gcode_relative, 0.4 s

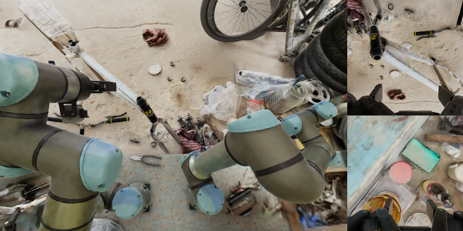R 319 -639 254, 0 0 -100, 79 62 0, 58. L 370 225 673, 49 -3 -87, 1 100 -3, 88. Camera 77 1 1135, 38 -4 -93, -4 -100 3

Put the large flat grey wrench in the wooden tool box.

T1 G91 G1 X-5.2 Y13.4 Z11.2 A0.0 B0.0 C0.0 S57.8
T2 G91 G1 X-0.1 Y-0.2 Z15.8
